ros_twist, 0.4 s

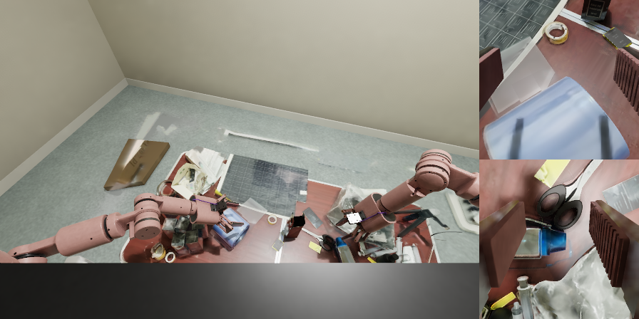R 299 -347 155, -2 21 -98, 99 12 1, 40. L 357 9 155, 17 -73 -66, -97 -23 1, 67. Base. Camera 63 0 868, 61 1 -79, 0 -100 -1

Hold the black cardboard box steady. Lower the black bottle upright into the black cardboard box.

right_twist: {linear: {x: -0.069, y: -0.040, z: -0.005}, angular: {x: 0.11, y: 0.04, z: -0.28}}
right_gripper: {position: 0.045}
left_twist: {linear: {x: -0.014, y: -0.003, z: -0.035}, angular: {x: 0.02, y: -0.01, z: 0.11}}
left_gripper: {position: 0.066}
cmd_vel: {linear: {x: 0.000, y: 0.000}, angular: {z: -0.007}}
